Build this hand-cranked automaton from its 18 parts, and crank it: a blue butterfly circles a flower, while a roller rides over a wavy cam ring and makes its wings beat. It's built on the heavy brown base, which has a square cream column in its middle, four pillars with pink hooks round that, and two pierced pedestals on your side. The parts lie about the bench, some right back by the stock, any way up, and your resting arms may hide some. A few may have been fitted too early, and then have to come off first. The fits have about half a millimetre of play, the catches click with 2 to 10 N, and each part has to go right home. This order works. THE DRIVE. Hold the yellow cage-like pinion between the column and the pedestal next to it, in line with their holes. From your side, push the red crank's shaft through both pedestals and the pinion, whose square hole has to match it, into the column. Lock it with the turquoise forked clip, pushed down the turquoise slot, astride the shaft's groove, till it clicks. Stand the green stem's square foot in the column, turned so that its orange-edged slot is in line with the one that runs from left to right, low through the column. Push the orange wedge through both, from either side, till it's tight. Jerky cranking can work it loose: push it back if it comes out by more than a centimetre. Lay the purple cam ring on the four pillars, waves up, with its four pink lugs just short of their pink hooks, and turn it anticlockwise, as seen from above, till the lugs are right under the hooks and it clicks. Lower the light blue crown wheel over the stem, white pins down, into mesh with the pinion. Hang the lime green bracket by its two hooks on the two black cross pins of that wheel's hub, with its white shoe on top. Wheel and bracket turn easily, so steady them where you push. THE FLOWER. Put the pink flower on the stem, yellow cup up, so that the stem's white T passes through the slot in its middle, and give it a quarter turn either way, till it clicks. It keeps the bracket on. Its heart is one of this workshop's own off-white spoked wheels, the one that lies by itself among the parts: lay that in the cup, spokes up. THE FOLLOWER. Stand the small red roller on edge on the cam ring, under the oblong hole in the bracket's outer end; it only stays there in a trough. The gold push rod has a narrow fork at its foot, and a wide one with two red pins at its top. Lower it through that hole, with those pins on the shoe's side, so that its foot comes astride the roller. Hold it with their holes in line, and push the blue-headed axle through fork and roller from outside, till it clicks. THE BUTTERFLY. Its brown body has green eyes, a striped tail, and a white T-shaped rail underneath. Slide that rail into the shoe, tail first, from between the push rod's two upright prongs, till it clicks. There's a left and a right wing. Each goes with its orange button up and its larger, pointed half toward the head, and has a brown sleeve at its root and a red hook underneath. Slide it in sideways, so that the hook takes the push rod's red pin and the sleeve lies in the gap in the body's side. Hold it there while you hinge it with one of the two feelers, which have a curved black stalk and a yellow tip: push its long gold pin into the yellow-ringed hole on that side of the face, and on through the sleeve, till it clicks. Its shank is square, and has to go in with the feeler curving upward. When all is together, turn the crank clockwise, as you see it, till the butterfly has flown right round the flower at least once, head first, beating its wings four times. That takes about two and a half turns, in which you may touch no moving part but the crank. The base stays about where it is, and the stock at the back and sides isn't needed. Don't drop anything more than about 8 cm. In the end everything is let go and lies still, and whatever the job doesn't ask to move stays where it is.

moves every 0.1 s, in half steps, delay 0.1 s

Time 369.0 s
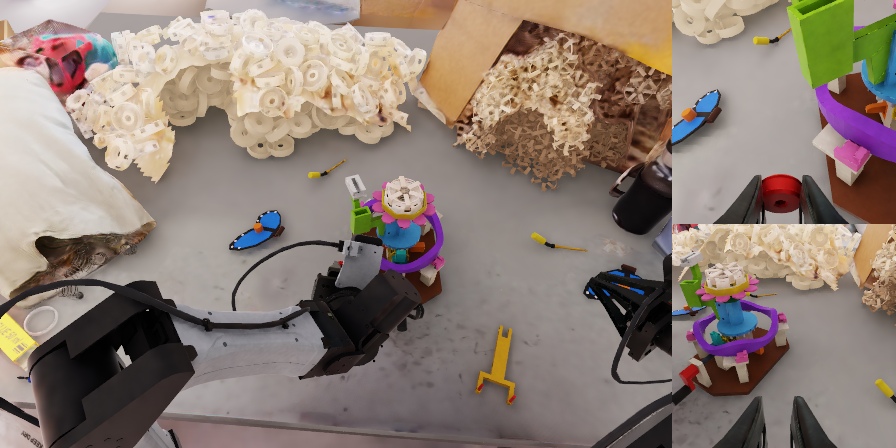C552 R584632329446520582584505554015 L505659356495539592598520497020

L582454515523502468490
L578456517523500466490
L581458521523498466490
L570462517519498470490
L565468515517500471490
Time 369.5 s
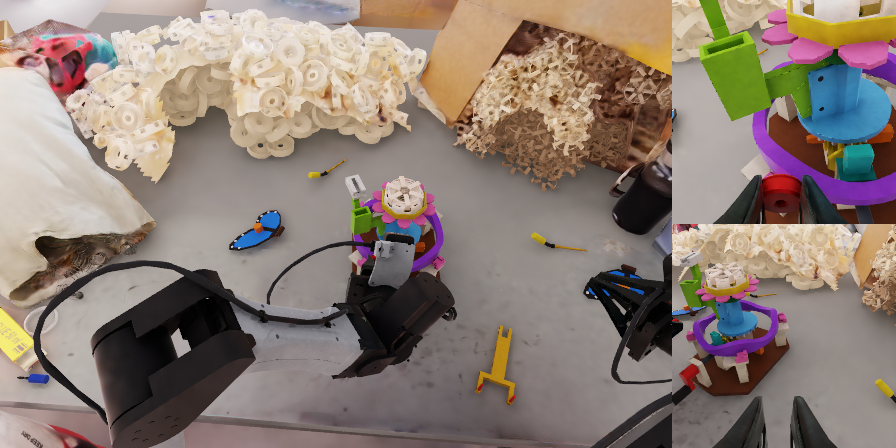C552 R584632329446520582584505554015 L519659359501532595599511496020

L557468515518498473490
L554472517516498473490
L549480512514500475490
L536482508513500480490
L529482505513498480490
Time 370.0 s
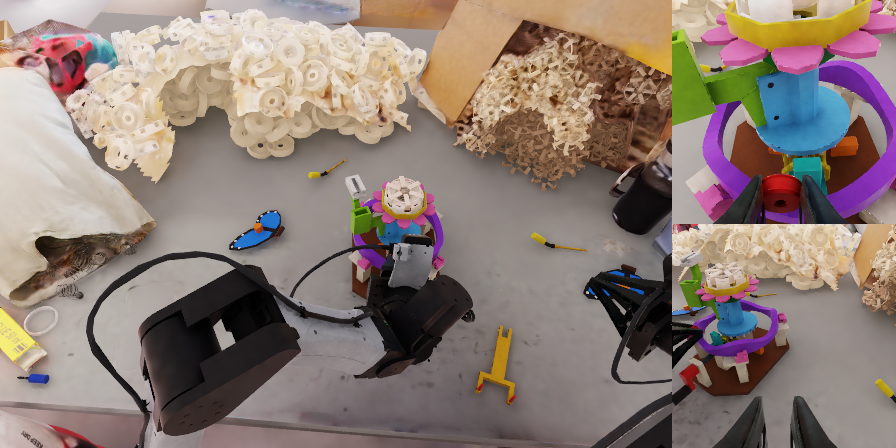C552 R584632329446520582584505554015 L525662361502528596600506496020

L525482504511498482490
L523482504511500482490
L519482503509500482490
L517486503510500484490
L514486502508500487490
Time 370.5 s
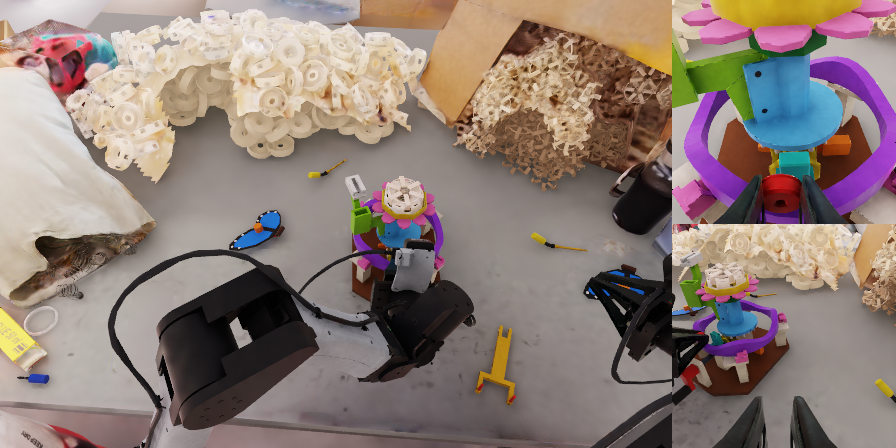C552 R584632329446520582584505554015 L527664361503526596600503496020

L512492500508500487490
L510494500506500489490
L510494498506500489490
L508492499507500491490
L508488499507500491490
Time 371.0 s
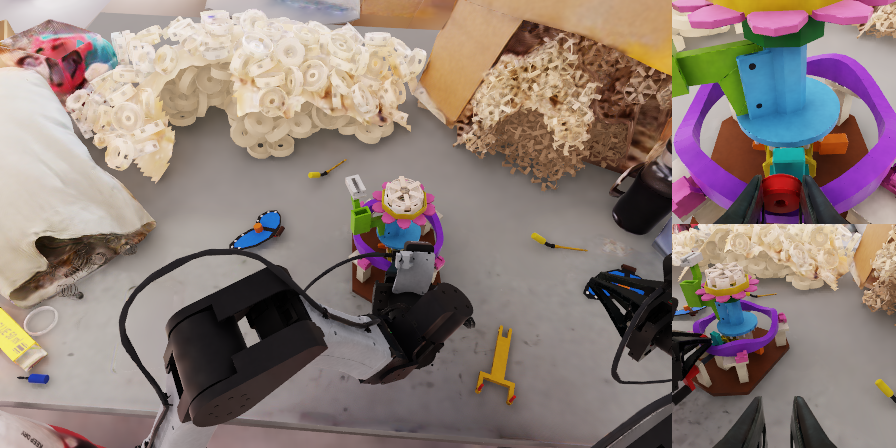C552 R584632329446520582584505554015 L528666361503526597600501496020

L508486499505500491490
L508486499505500491490
L508486499505500491490
L508486499505500493490
L508486499505500493490
L506490499503500493490
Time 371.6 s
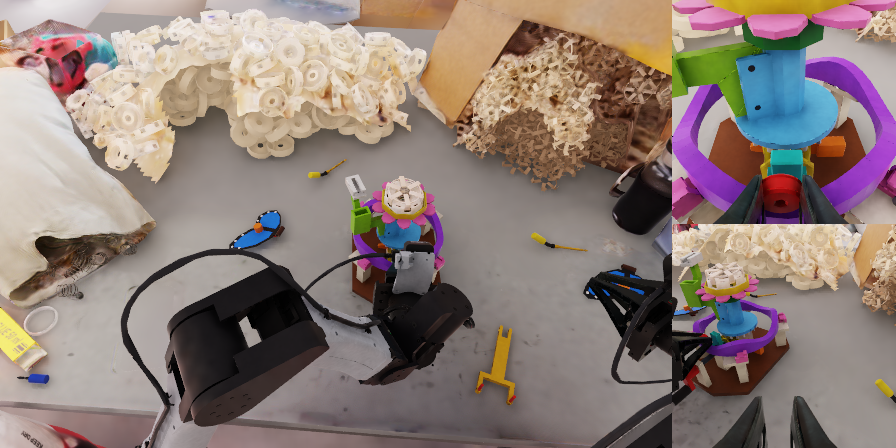C552 R584632329446520582584505554015 L528665361504524597600499496020

L504492499
L500496500
hold
hold
hold
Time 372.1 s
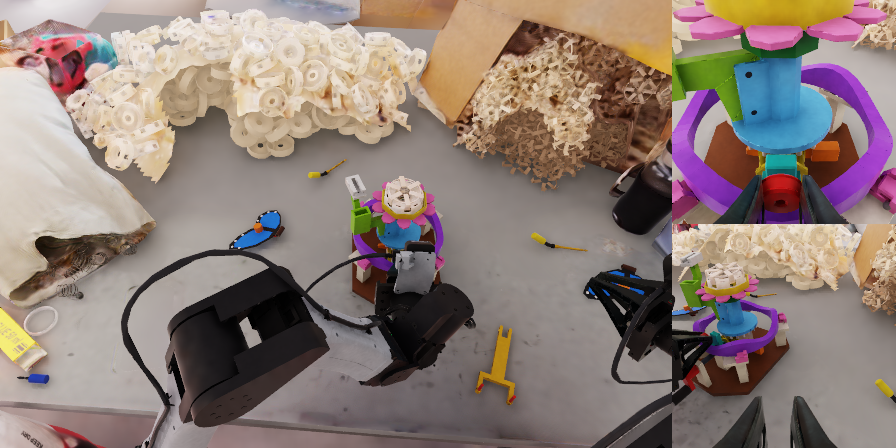C552 R584632329446520582584505554016 L529664361504523597600498496020

hold
L500502500
L500504498
L500506498
L500508500
L500510500
L500510500
L500512500
L500512500
